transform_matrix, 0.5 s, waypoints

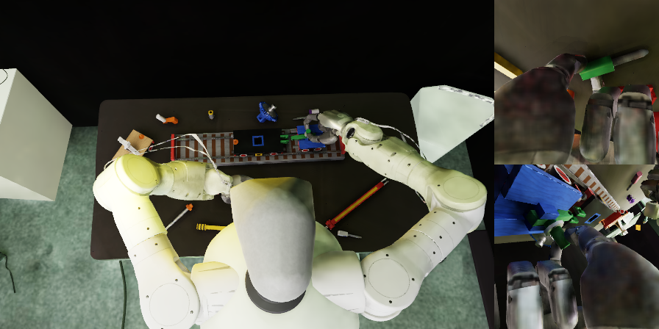R 503 -170 124, 1 64 -77, -100 1 -1, 12, tips -28 -87 195, -25 -103 195, -15 -76 100, 4 -80 92, 22 -87 79. L 302 61 11, -1 1 -100, 5 -100 -1, 16, tips -31 92 191, -30 115 191, -12 79 97, 5 80 91, 24 86 80. Camera 3 52 1301, 32 -1 -95, -7 -100 -1
right matrix: -0.003 -1.000 0.013 0.503 -0.769 0.011 0.640 -0.170 -0.640 -0.008 -0.769 0.124; gripper: 0.012; thumb: -0.028 -0.087 0.195; index: -0.025 -0.103 0.195; middle: -0.015 -0.076 0.100; ring: 0.004 -0.080 0.092; little: 0.022 -0.087 0.079
left matrix: 0.999 0.051 -0.007 0.302 0.051 -0.999 0.008 0.061 -0.007 -0.008 -1.000 0.011; gripper: 0.016; thumb: -0.031 0.092 0.191; index: -0.030 0.115 0.191; middle: -0.012 0.079 0.097; ring: 0.005 0.080 0.091; little: 0.024 0.086 0.080

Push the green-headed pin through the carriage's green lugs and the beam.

right matrix: -0.005 -1.000 0.014 0.503 -0.768 0.013 0.640 -0.169 -0.640 -0.008 -0.768 0.124; gripper: 0.000; thumb: -0.028 -0.086 0.195; index: -0.026 -0.104 0.195
left matrix: 0.993 0.116 -0.017 0.316 0.113 -0.988 -0.104 0.029 -0.029 0.102 -0.994 0.061; gripper: 0.000
